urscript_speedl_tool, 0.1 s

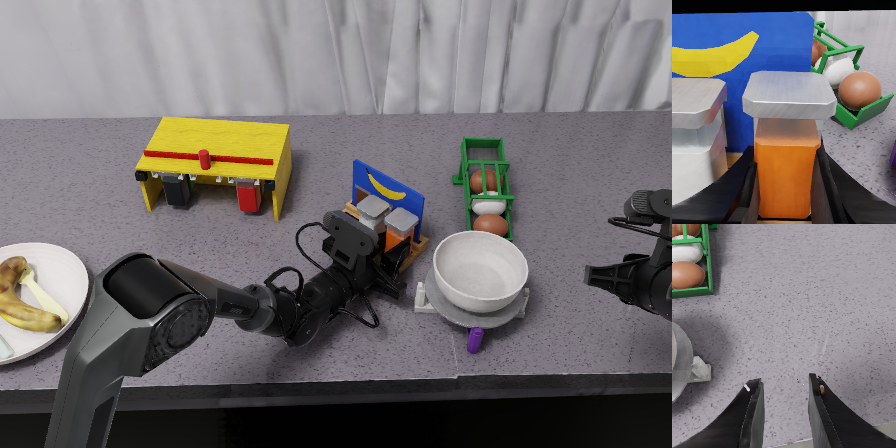R 350 540 483, 14 66 73, 98 0 -18, 23. L 90 686 673, 67 11 74, 74 0 -67, 32. Camera 726, 0 69 72, 100 0 0

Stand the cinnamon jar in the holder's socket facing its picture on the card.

speedl(in_tool([0.000, 0.000, 0.000, 0.00, 0.00, 0.00]), a=5) # right
rq_move(194) # right
speedl(in_tool([0.004, -0.001, -0.001, 0.00, 0.00, 0.00]), a=5) # left
rq_move(255) # left
